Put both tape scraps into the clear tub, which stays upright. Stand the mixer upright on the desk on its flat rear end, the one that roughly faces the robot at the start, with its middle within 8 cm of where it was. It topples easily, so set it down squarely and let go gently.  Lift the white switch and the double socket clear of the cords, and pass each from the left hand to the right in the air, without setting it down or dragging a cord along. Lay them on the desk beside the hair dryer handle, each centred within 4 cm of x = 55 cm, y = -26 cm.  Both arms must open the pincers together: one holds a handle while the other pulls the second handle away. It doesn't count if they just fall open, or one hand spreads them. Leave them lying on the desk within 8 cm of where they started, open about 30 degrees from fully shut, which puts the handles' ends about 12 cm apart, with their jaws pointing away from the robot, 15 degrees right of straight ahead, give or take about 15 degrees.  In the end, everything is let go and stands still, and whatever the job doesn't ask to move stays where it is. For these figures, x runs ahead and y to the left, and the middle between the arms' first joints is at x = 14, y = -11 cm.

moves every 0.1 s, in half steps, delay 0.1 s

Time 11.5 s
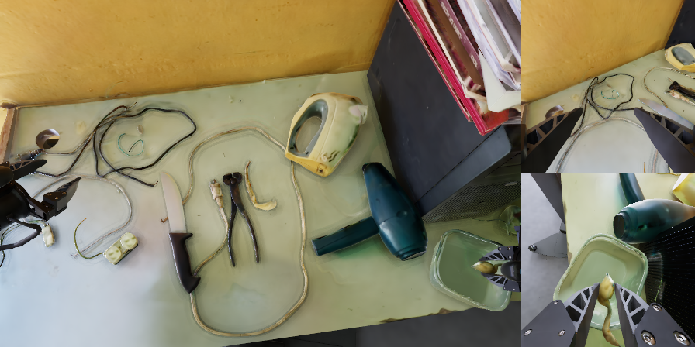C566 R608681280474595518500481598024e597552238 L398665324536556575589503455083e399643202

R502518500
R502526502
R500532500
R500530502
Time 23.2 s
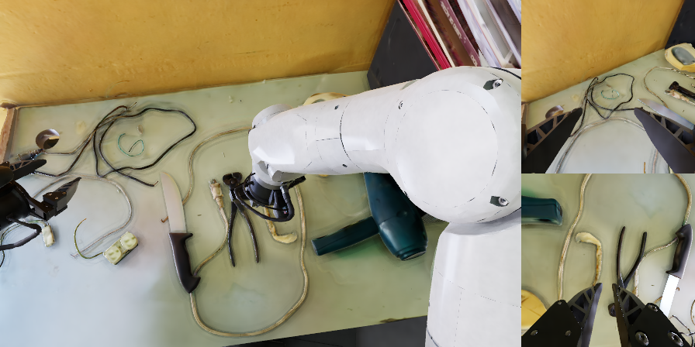C566 R499682314489599496406488467019e539555281 L398665324536556575589503455083e399643202

R511512483502500494500
R511510485502500494500
R509510487
R507508490502500496500
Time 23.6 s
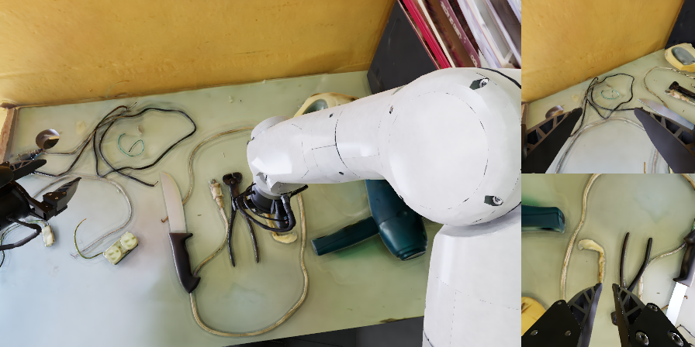C566 R501684311492600497406492467019e538555281 L398665324536556575589503455083e399643202

R509508489
R507508490502500496507
R508506492502500496507
R506506492
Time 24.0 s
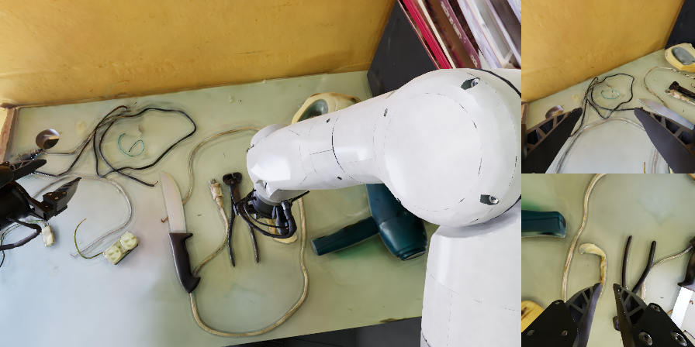C566 R502686309495600499406494468023e537555281 L398665324536556575589503455083e399643202

R506506494500500496500
R508506494
R506506494
R506506492502500498500
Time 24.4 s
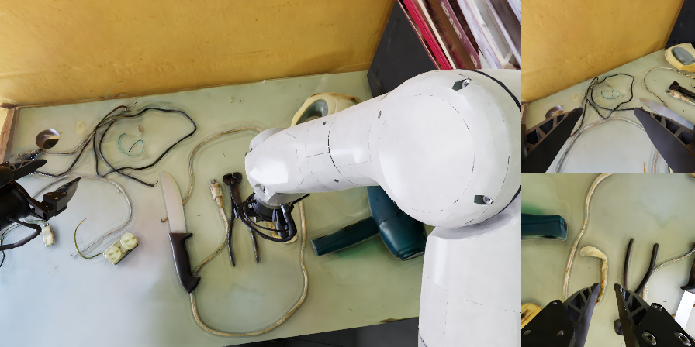C566 R503686309496600499405496468025e536555281 L398665324536556575589503455083e399643202

R506506492
R504504492
R504504496500498498500
R504504496
